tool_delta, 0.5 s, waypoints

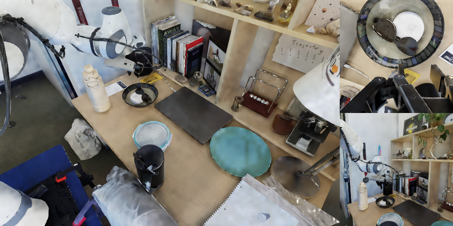R -184 551 798, 5 96 27, -96 -3 28, 42. Camera 744, 0 72 69, 100 0 0

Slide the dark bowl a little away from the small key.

R418440624511508536499
